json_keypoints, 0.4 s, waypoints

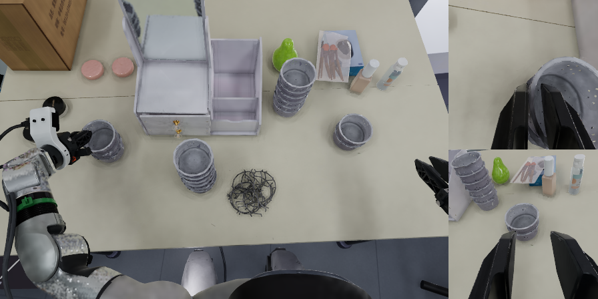R 267 -295 172, 87 32 -38, 27 -94 -19, 29. L 337 382 73, 74 -18 -65, 3 -96 29, 11. Camera 70 62 694, 37 2 -93, 5 -100 0
{"right": {"points": [162.4, -333.4, 216.9, 260.1, -271.7, 176.4, 273.2, -318.0, 167.1]}, "left": {"points": [248.4, 403.2, 151.1, 337.4, 367.0, 77.7, 336.6, 396.1, 68.7]}}

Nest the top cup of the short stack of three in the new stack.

{"right": {"points": [162.5, -333.2, 216.9, 260.1, -270.9, 176.5, 273.5, -318.3, 167.0]}, "left": {"points": [247.9, 398.6, 198.7, 335.9, 366.5, 123.1, 335.6, 385.6, 117.3]}}
